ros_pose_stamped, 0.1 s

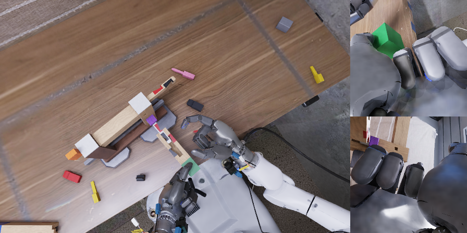R 417 -58 208, 24 83 50, -97 16 19, 56, tips -27 -131 240, -26 -194 239, -4 -138 138, 19 -142 130, 32 -145 124. L 357 -32 91, 28 -96 -4, -7 2 -100, 38, tips -50 144 230, -49 191 231, -18 138 131, 4 142 127, 22 144 123. Camera 386 2 768, 18 -11 -98, -54 -84 0
right_pose: {position: {x: 0.4172, y: -0.0578, z: 0.2084}, orientation: {x: -0.252, y: 0.430, z: 0.596, w: 0.631}}
right_gripper: {position: 0.0561}
right_thumb: {thumb_x: -0.0272, thumb_y: -0.1309, thumb_z: 0.2396}
right_index: {index_x: -0.0255, index_y: -0.1942, index_z: 0.2394}
right_middle: {middle_x: -0.0040, middle_y: -0.1381, middle_z: 0.1384}
right_ring: {ring_x: 0.0187, ring_y: -0.1419, ring_z: 0.1300}
right_little: {little_x: 0.0325, little_y: -0.1451, little_z: 0.1239}
left_pose: {position: {x: 0.3574, y: -0.0317, z: 0.0906}, orientation: {x: -0.126, y: 0.709, z: -0.690, w: 0.078}}
left_gripper: {position: 0.0385}
left_thumb: {thumb_x: -0.0504, thumb_y: 0.1437, thumb_z: 0.2298}
left_index: {index_x: -0.0489, index_y: 0.1906, index_z: 0.2309}
left_middle: {middle_x: -0.0184, middle_y: 0.1383, middle_z: 0.1306}
left_ring: {ring_x: 0.0043, ring_y: 0.1419, ring_z: 0.1270}
left_little: {little_x: 0.0224, little_y: 0.1445, little_z: 0.1233}

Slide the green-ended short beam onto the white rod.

right_pose: {position: {x: 0.4172, y: -0.0579, z: 0.2084}, orientation: {x: -0.252, y: 0.429, z: 0.595, w: 0.631}}
right_gripper: {position: 0.0582}
right_thumb: {thumb_x: -0.0271, thumb_y: -0.1312, thumb_z: 0.2396}
right_index: {index_x: -0.0254, index_y: -0.1941, index_z: 0.2394}
left_pose: {position: {x: 0.3656, y: -0.0306, z: 0.0926}, orientation: {x: -0.125, y: 0.709, z: -0.690, w: 0.079}}
left_gripper: {position: 0.0000}
left_thumb: {thumb_x: -0.0505, thumb_y: 0.1435, thumb_z: 0.2298}
left_index: {index_x: -0.0488, index_y: 0.1904, index_z: 0.2309}
left_little: {little_x: 0.0223, little_y: 0.1447, little_z: 0.1231}
